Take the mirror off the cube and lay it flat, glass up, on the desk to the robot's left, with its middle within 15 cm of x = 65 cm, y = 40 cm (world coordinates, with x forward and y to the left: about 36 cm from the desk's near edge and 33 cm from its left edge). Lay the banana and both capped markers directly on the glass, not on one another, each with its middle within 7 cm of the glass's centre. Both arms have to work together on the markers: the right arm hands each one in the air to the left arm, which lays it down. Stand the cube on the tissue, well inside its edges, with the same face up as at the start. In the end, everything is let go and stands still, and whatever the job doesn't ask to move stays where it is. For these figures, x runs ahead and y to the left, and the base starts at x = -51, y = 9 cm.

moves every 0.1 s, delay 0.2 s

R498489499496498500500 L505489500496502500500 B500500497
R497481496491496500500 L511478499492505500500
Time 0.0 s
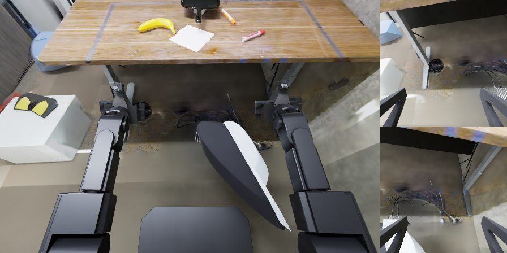C560 R577628352511552585598482498099e582606235 L440631352491553584599514502099e433607235

R495456500490493500500 L518454503491508500500
R494441503488491500500 L519438507489509501500
R493434504489490500500 L521430509490510501500
R492436502489490500500 L523432508490511501500
R493442500487490500500 L522438505489511501500
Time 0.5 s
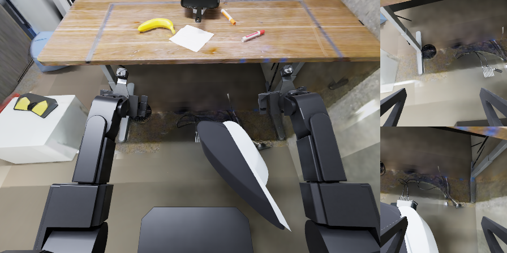C560 R574614349501574567598486514099e590601244 L448616349501575566598511485099e428602245

R493443500486490499500 L522440505488510501500
R493443501487490499500 L521440505488510501500
R498445499486489495500 L511442504487512508500e388357586
R508449494484489490500e584365549 L507445500484511509500e427353576
R500448495484489493500 L514444497482511508500e466362564
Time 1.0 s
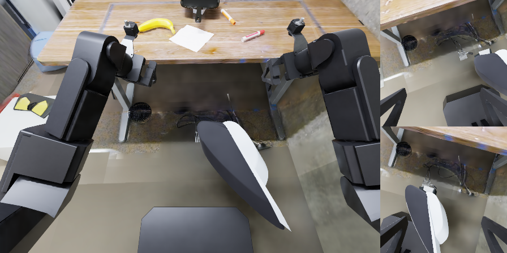C560 R568588348486589542595500532099e608579264 L461590349516589543594500466099e412579272

R497470497492493495500 L507461502492507507500
R499494499498498497500 L494484508502501506500
R500514495496499499500e501500499 L494514497497499501500
R500510496e501499500 L496512497497499501500
R502505498 L496502501
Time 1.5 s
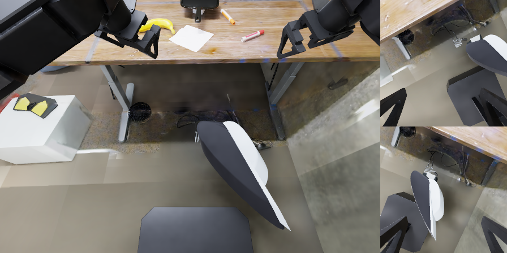C560 R567573348487595530591500541099e626544277 L467575348514595528590500455099e397541291

R503503499 L496501502
R502502499 L497502502
R502501499 L498501501
hold
hold
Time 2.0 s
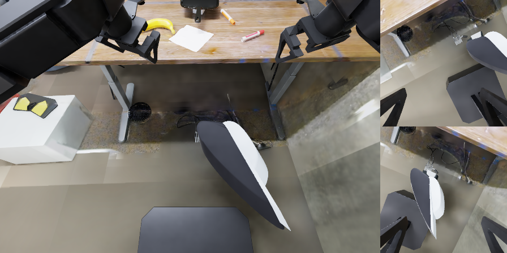C560 R568574347487595529591500541099e627544277 L466575348513595527590500456099e397542291

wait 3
B505501500
B510502500
B515502500
B518503500
B520503500
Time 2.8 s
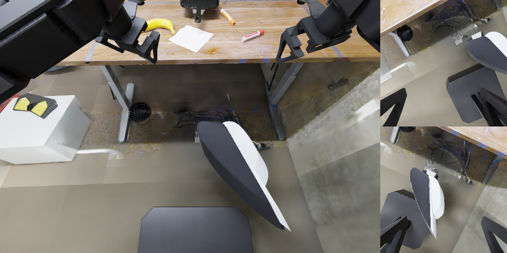C560 R568575348487595528591500541099e627543278 L466575349513595527590500457099e397542292

B520504500
B520504500
B520504500
B520504500
B520503500
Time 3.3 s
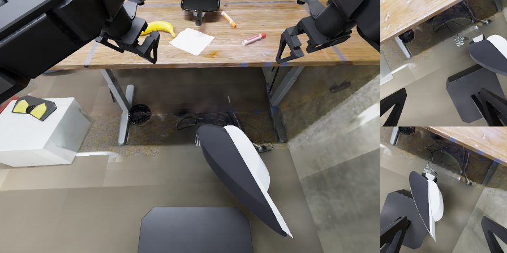C560 R568572349487595528591500542099e627541279 L465573349513595527591500458099e398540291

B520503500
B520503500
B520504500
B520504500
B520504500
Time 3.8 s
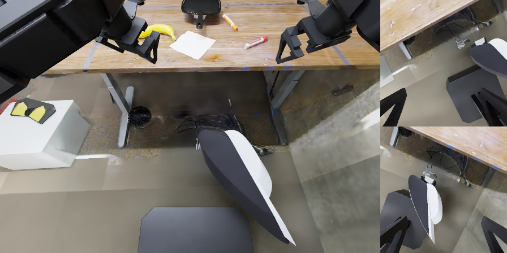C560 R565576348487595528591500541099e623545277 L463577350513595527590500456099e394543292

B520504500
B520504500
B520504500
B520503500
B520503500
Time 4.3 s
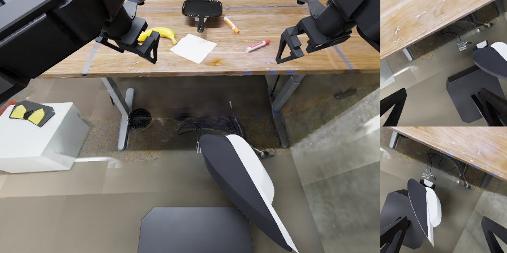C561 R565575349487595528591500542099e625544279 L463576350513595527590500457099e395543291

B520503500
B520504500
B520504500
B521504500
B521504500
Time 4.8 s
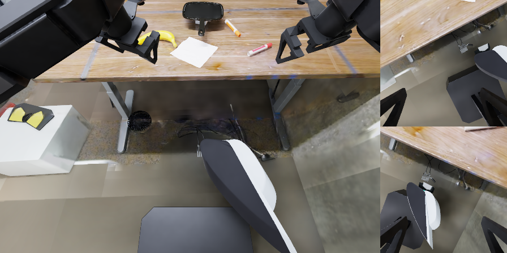C560 R569571348487595528591500541099e628540277 L467572349513595527590500456099e398539291

B521504500
B520504500
B520504500
B520503500
B520503500
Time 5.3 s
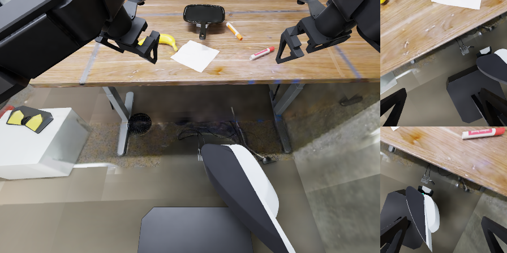C560 R571570350487595528591500542099e631539280 L469571351513595527590500457099e401537293

B520503500
B520504500
B520504500
B520504500
B520504500
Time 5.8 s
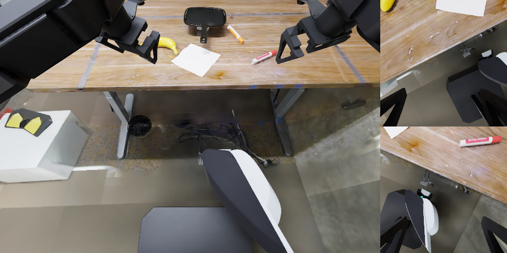C560 R568572345487595528591500541099e627541275 L466573346513595527590500457099e398539288

B520504500
B520504500
B520503500
B520503500
B520503500
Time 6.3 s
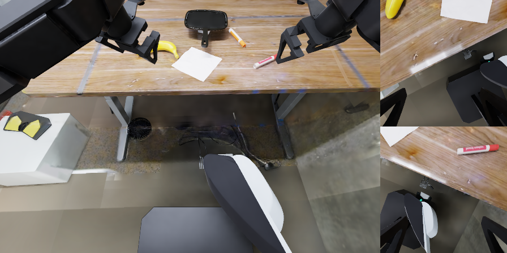C560 R566574349487595528591500542099e625543279 L464575350513595527590500457099e395542292

B520504500
B520504500
B520504500
B520504500
B520504500
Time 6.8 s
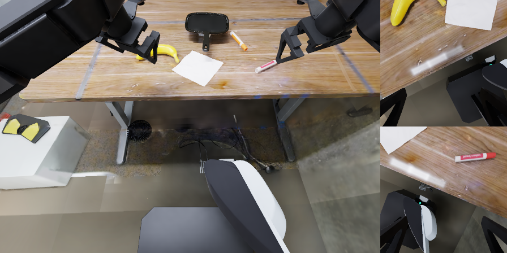C559 R566576349487595528591500541099e625545279 L464577350513595527590500457099e396543292

B520504500
B520503500
B520503500
B520503500
B520504500
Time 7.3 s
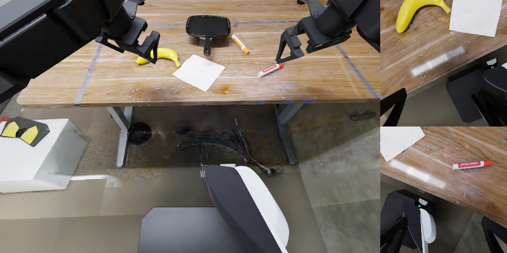C560 R569575347487595528591500541099e627544277 L467576349513595527590500457099e398542291

B521504500
B521504500
B521504500
B520504500
B520504500
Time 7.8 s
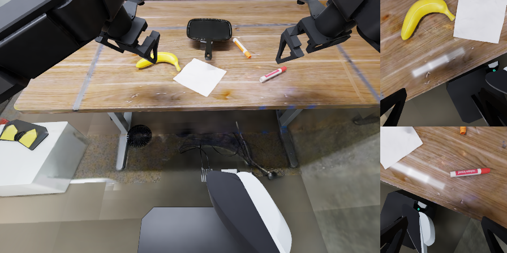C560 R568578347487595528591500542099e628547278 L466578347513595527591500458099e398545288

B520503500
B520503500
B520503500
B520504500
B520504500
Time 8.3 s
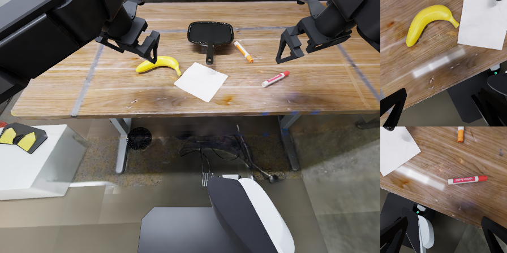C560 R569575347487595528591500541099e628544277 L467576348513595527590500457099e398543290

B520504500
B520504500
B520504500
B520504500
B520503500
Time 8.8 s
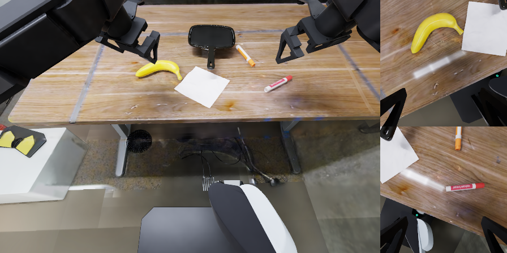C561 R568576346487595528591500541099e626545276 L466577348513595527590500456099e397543290

B520503500
B520503500
B520504500
B520504500
B520504500
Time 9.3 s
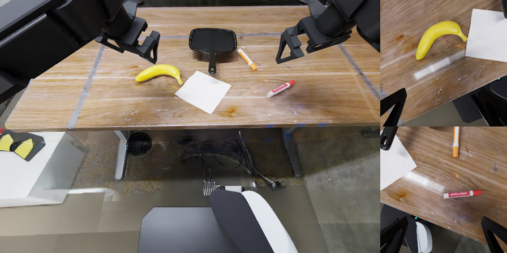C560 R567574349487595528591500542099e627543279 L465575349513595527591500458099e397541290

B520504500
B521504500
B521504500
B521503500
B520503500
